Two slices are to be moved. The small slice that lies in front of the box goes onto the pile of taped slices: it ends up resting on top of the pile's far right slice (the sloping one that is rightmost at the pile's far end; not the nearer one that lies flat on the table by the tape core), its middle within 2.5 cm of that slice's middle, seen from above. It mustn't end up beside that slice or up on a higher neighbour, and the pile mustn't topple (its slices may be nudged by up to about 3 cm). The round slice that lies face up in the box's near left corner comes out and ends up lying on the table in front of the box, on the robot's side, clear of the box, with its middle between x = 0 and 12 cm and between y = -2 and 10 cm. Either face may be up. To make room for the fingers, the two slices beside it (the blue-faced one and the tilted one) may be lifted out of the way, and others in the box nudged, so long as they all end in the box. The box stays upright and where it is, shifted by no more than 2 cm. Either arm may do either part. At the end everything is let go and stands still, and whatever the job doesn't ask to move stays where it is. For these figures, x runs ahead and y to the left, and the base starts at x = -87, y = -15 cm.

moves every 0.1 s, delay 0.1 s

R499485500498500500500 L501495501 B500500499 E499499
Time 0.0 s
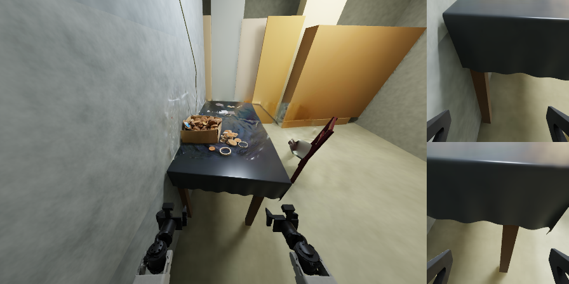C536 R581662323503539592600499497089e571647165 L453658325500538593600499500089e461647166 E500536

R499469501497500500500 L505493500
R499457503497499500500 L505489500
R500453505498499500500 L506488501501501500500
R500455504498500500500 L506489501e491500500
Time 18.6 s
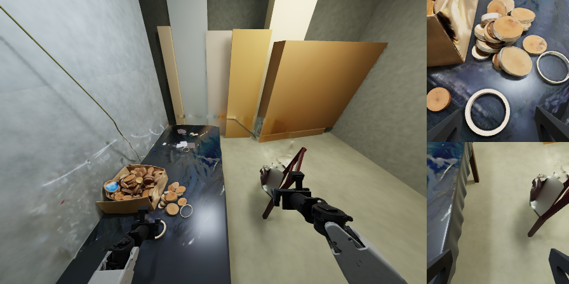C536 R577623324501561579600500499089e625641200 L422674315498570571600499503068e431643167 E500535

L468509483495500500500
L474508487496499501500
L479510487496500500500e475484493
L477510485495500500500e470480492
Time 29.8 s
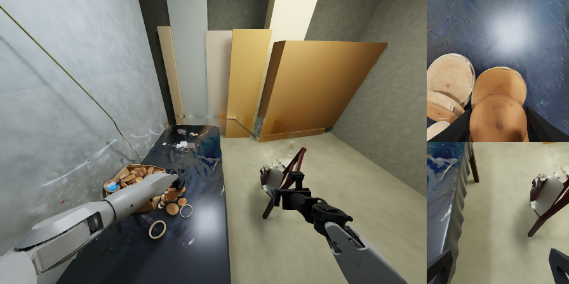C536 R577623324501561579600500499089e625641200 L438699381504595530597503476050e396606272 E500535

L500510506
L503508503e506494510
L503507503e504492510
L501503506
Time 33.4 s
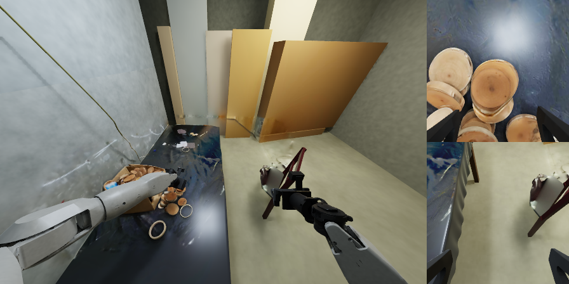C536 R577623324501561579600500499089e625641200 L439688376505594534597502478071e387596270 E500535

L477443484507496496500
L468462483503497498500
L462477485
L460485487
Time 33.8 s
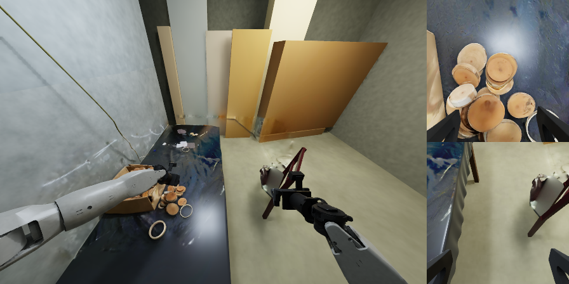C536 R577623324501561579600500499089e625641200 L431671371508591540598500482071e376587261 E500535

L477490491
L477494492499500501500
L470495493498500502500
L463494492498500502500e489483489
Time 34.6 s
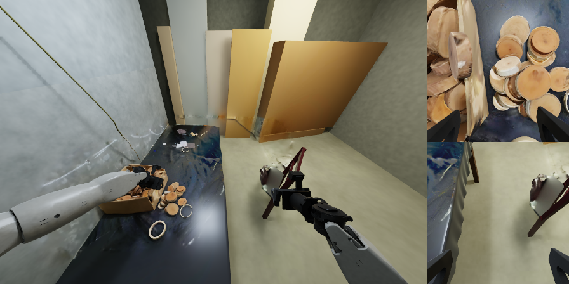C536 R577623324501561579600500499089e625641200 L409670364505593536598502481071e368578251 E500535

L460495494498500502493
L457495493498499502493
L457497492498499502495
L473498494
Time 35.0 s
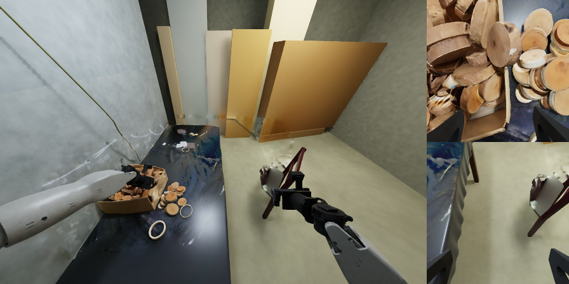C536 R577623324501561579600500499089e625641200 L396668362504594534598503480064e365576247 E500535

L473497495499499502500
L468497494
L462497493498500501500
L471497495
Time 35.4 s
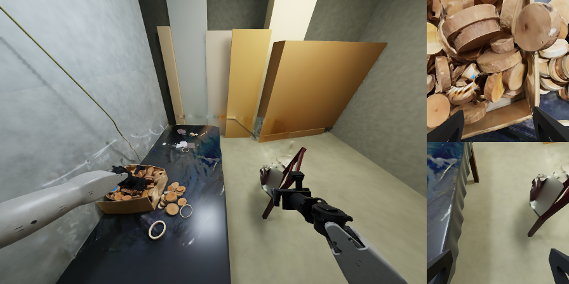C536 R577623324501561579600500499089e625641200 L385668360503594533598504479064e364574244 E500535

L469496495499499503500
L469496494
L463497493498500502500
L472497495
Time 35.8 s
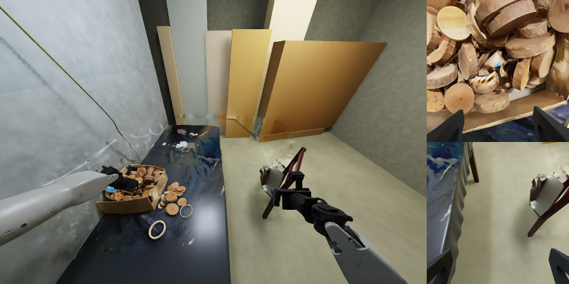C536 R577623324501561579600500499089e625641200 L374668358501595531598505479064e362572242 E500535

L471498497
L470501497498499501500
L469503497497500502500
L476500499
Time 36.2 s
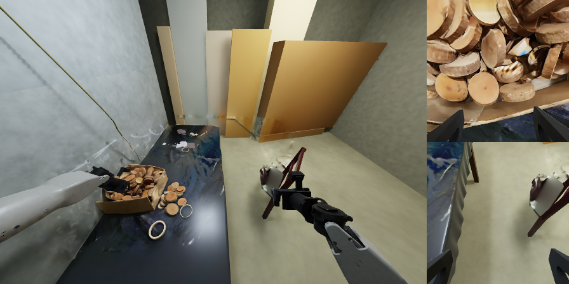C536 R577623324501561579600500499089e625641200 L358669355498596528598508480064e362571241 E500535

L485500501
L489503502499500500500
L489504501
L489503502498499501500
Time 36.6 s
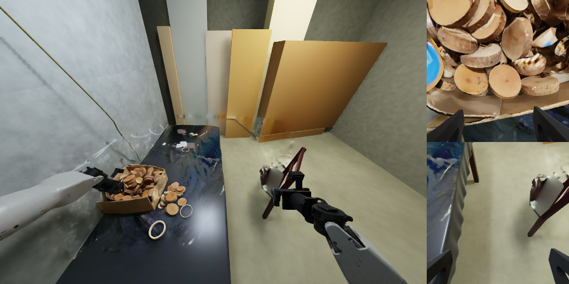C536 R577623324501561579600500499089e625641200 L353670355497596527598508480064e362571242 E500535

L492501502
L493501503
L494501501499500500500
L494502501
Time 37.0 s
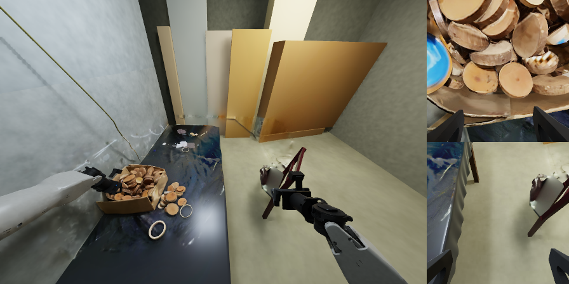C536 R577623324501561579600500499089e625641200 L349671355497597525598508481064e363572243 E500535

L494501502
L497500502
hold
L501499501
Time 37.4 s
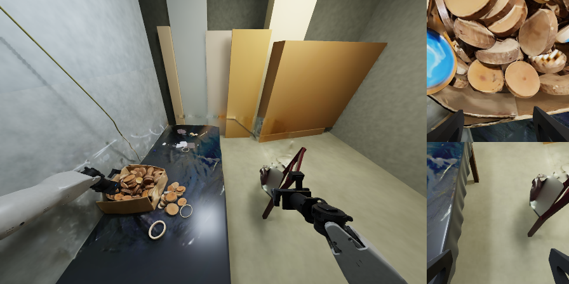C536 R577623324501561579600500499089e625641200 L347672355496597524598509481064e363573244 E500535

hold
hold
L501498501
L500498501
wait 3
L491509503499500500500
L483518506
L487515505
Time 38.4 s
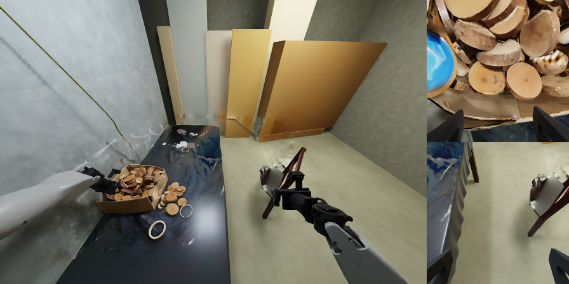C536 R577623324501561579600500499089e625641200 L343674357496597524598508481064e365574247 E500535

L496515505
L500518504499501500500
L498520503e509517509
L501513501e506513504
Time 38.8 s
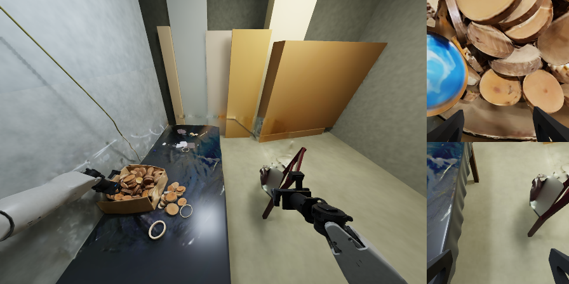C536 R577623324501561579600500499089e625641200 L341680359495597523598509480064e367578251 E500535

L500514497
L499513497
L499509501
L501510500
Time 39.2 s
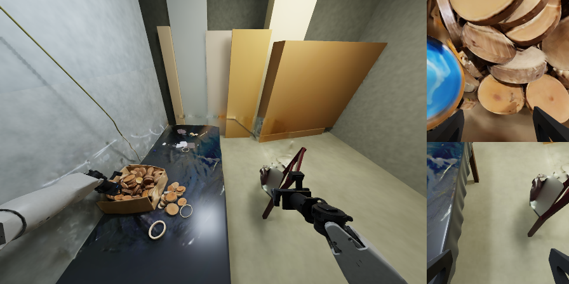C536 R577623324501561579600500499089e625641200 L341683360496597524598509481064e369581253 E500535

L501509500
L500509500
L500509500
L501506500
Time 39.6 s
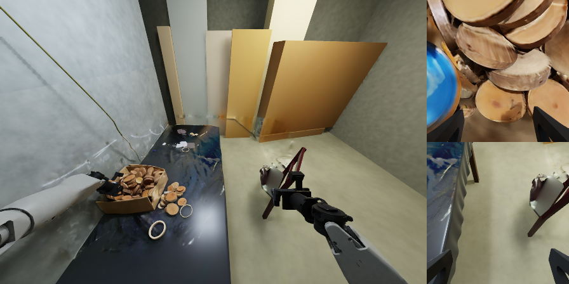C536 R577623324501561579600500499089e625641200 L341686360496597524598509480064e371583255 E500535

L501503498
L500501498
hold
hold
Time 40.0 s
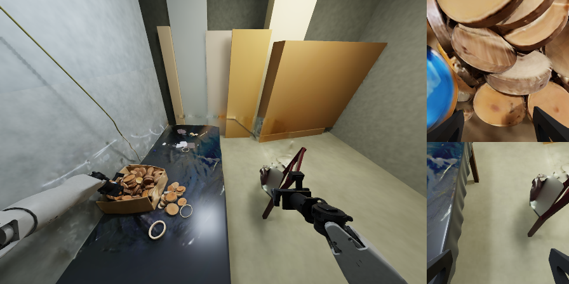C536 R577623324501561579600500499089e625641200 L342687361496597523598509480064e371584255 E500535

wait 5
L501502500
L501505500
L500505500501500500500
L502505501
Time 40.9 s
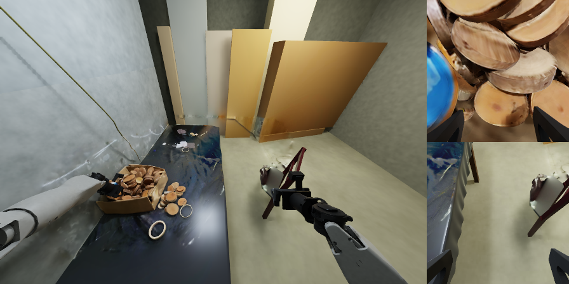C536 R577623324501561579600500499089e625641200 L341688360496597524598509480064e371584255 E500535

L502506501
L502504501
L502505502
L501506502
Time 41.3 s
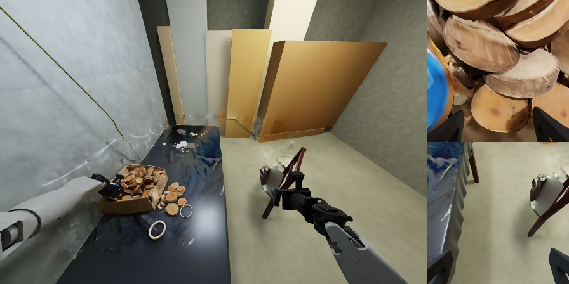C536 R577623324501561579600500499089e625641200 L341690360496597524598509480064e372585256 E500535

L502508502
L503508502
L503509501
L502510500
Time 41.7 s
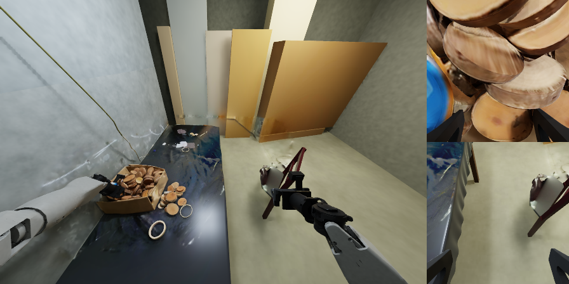C536 R577623324501561579600500499089e625641200 L341692362496597525598509481064e374587258 E500535

L501507499
L501504498
L501503497
L501503497
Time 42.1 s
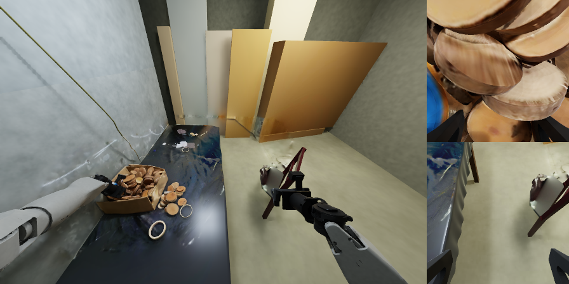C536 R577623324501561579600500499089e625641200 L341694363497597526598509481064e375588259 E500535

L501502497
L501502497
L501502497
L500502497
L500501497
L500501497499500500460
L500501498499499500460
L499500499500500500460
L500500499500500500460
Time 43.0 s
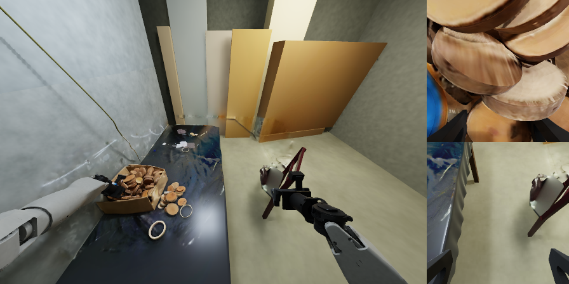C536 R577623324501561579600500499089e625641200 L341694362496597525598509481057e375588259 E500535

L501500499500500500460
hold
hold
L498500498
L498500498
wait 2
L500494497
L500488494
L502478493
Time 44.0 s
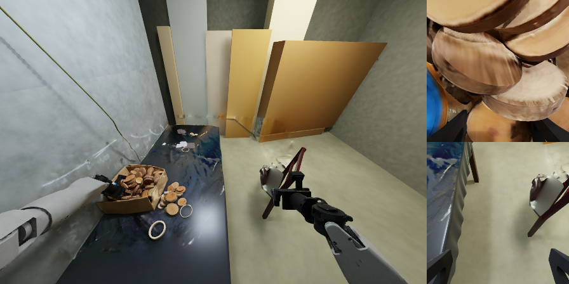C536 R577623324501561579600500499089e625641200 L342694362495597525598510481057e374587258 E500535

L503469494
L499456500
L497447506503500500490
L503446499503497500490
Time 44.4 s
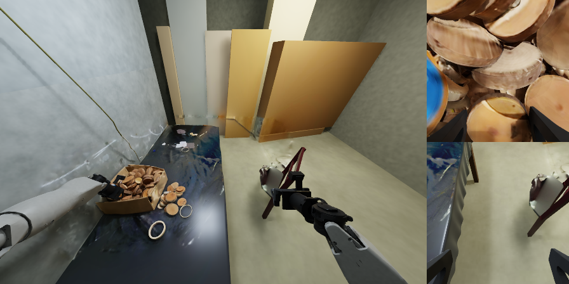C536 R577623324501561579600500499089e625641200 L345687357497598522597508479057e369582251 E500535

L507449488503495500490
L511467477503494499490
L514483473503494500490
L517495468502494500490
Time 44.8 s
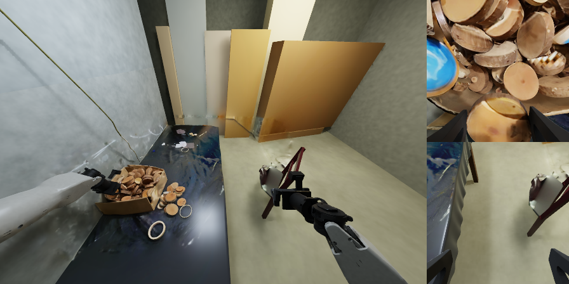C536 R577623324501561579600500499089e625641200 L349672352494597524599509486057e363574241 E500535

L512496481501496499490
L512493484502496499490
L511490482503494500490
L524489478504495498490
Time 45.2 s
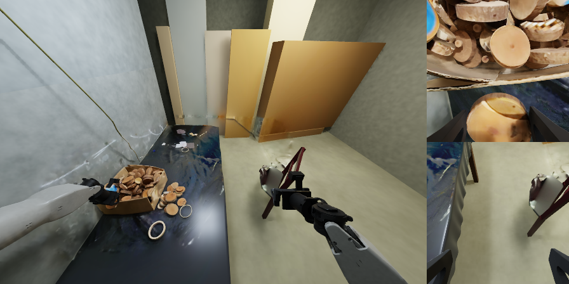C536 R577623324501561579600500499089e625641200 L355675339492597521599509493057e360571232 E500535

L510491484503496500490
L509495485503495500490
L512498483503493501490
L520501476503493499490
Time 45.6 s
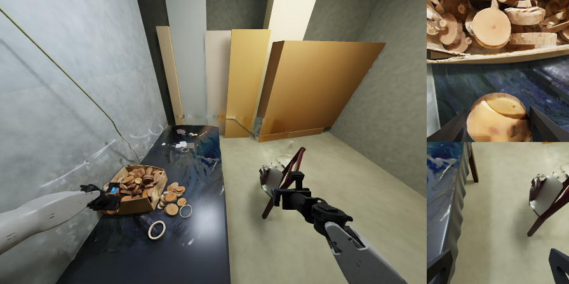C536 R577623324501561579600500499089e625641200 L362675330490597523600509502057e358567225 E500535

L513499486502496499490
L505507494502497500490
L504517497502496501490
L507520498502495500490
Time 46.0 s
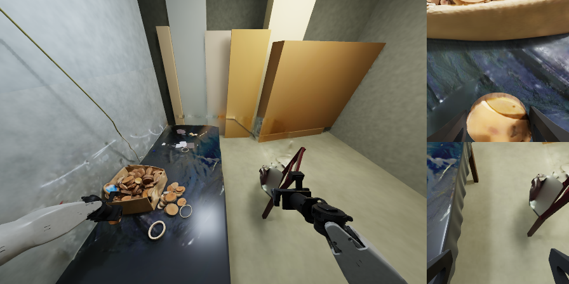C536 R577623324501561579600500499089e625641200 L365681322489597523599510508057e357567222 E500535

L509525501501496499490
L507530505501496499490
L505529508502496500490
L503525510502497500490
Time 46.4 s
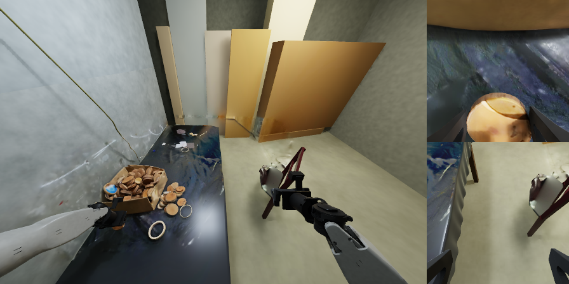C536 R577623324501561579600500499089e625641200 L368693319489597521599509513057e358571225 E500535

L503522510
L501517512
L501507511
L500504512503499500490e503509502
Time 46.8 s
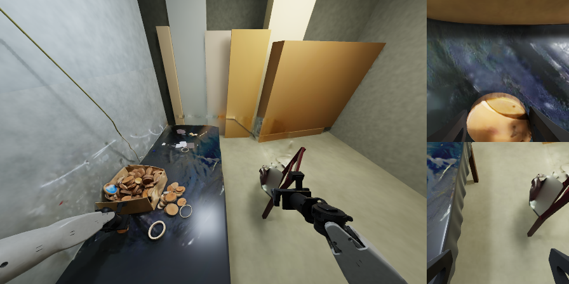C536 R577623324501561579600500499089e625641200 L369703319488597519599509514057e361577230 E500535

L499504513503499500490e503510502
L498508509
L500507507
L501502508
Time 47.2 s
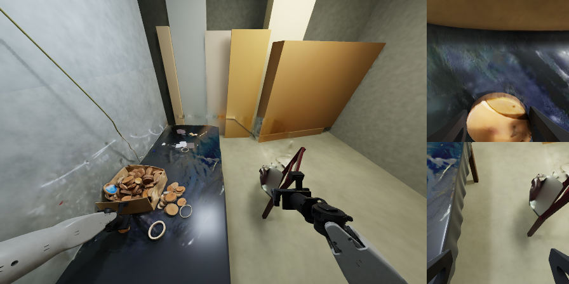C536 R577623324501561579600500499089e625641200 L368707320488597520598509515057e362581231 E500535

L500499511
L500499512503499500490
L498500511503499500490
L499499511
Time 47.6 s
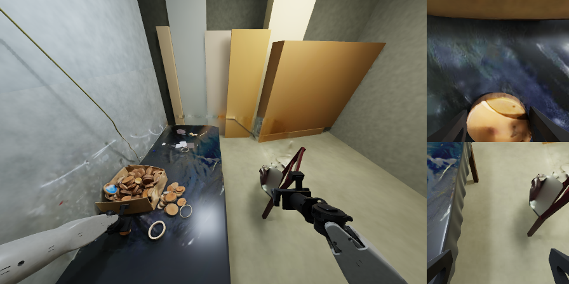C536 R577623324501561579600500499089e625641200 L368711319488597519598509515057e363582232 E500535

L500497511
L500494512503500500490
L500494511
L500494511
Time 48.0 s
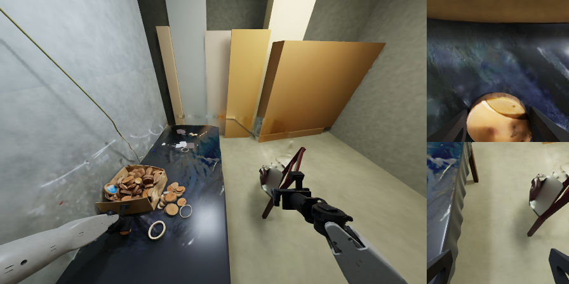C536 R577623324501561579600500499089e625641200 L368711320488597519598509515057e363583232 E500535

L500494511
L500494510
L500494509
L500496505
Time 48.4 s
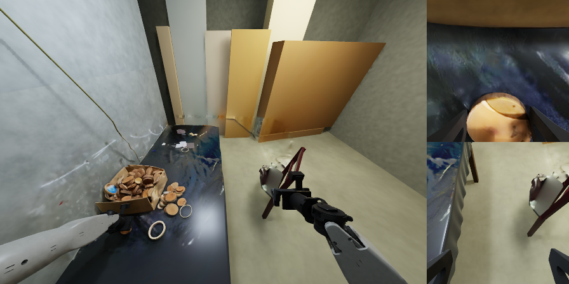C536 R577623324501561579600500499089e625641200 L368711321488597521598509515057e363583232 E500535

L500497503
L500498501
L500498501
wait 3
L500499500500500500520
L500498500500500500520
L500498500500500500518
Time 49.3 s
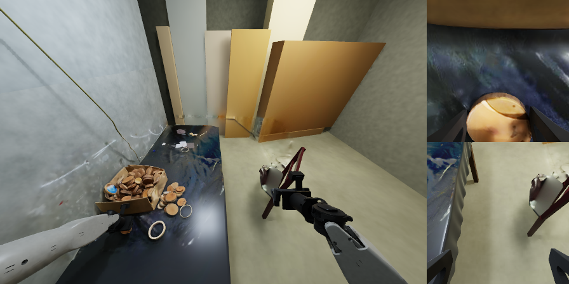C536 R577623324501561579600500499089e625641200 L368711321488597521598509515065e363583232 E500535

hold
hold
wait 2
L501487497
L503474495
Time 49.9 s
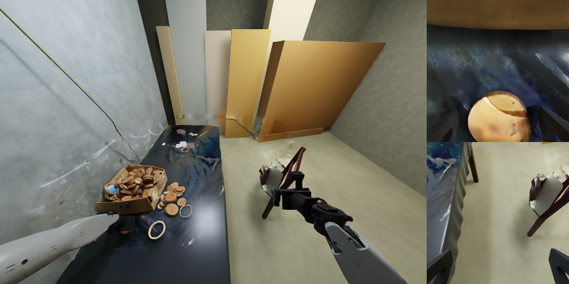C536 R577623324501561579600500499089e625641200 L369711321488597521598509515074e362581231 E500535

L505465488502501499500
L498461484505501499500
L497461475508503498500
L498462469510504498500
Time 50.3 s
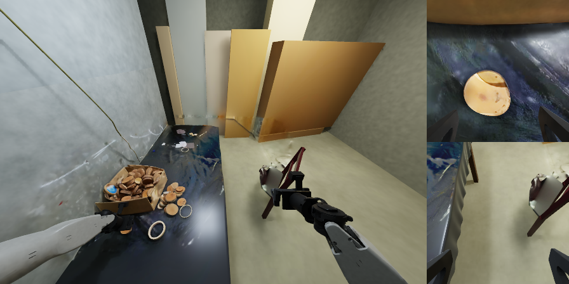C536 R577623324501561579600500499089e625641200 L373696318492596528599504512074e359572223 E500535

L499461466511505498500
L501464461510505497500
L498478473506502498500
L495491488
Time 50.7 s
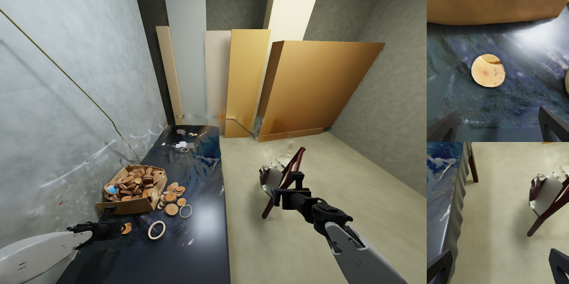C536 R577623324501561579600500499089e625641200 L374684307498591541600499507074e356559211 E500535

L496500498
L503501500
L503500500
hold
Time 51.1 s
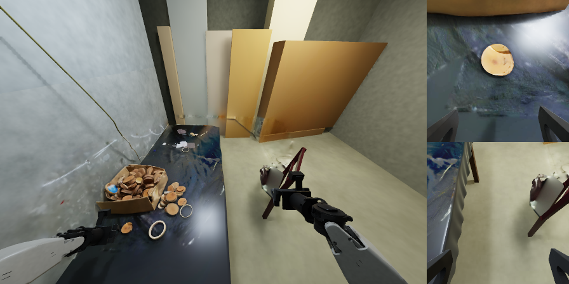C536 R577623324501561579600500499089e625641200 L371683305497591541600500507074e355556208 E500535

hold
hold
hold
hold
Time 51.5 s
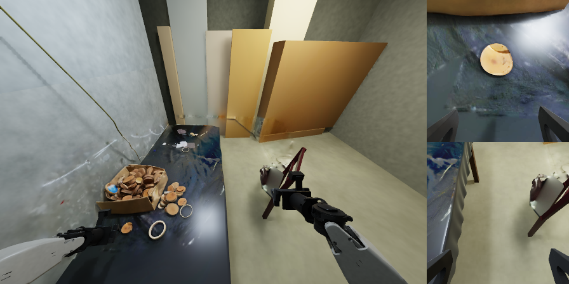C536 R577623324501561579600500499089e625641200 L372683305497591541600500507074e355556208 E500535

hold
hold
hold
hold
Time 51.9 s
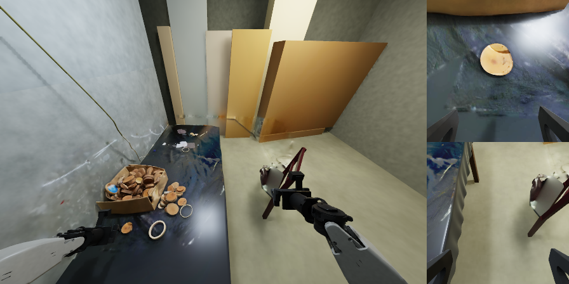C536 R577623324501561579600500499089e625641200 L372683305497591541600500507074e355556208 E500535

hold
hold
hold
hold
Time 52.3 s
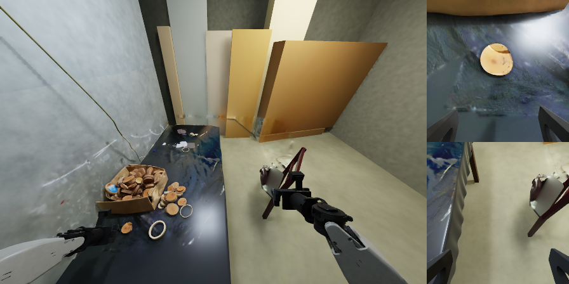C536 R577623324501561579600500499089e625641200 L372683305497591541600500507074e355556208 E500535

done
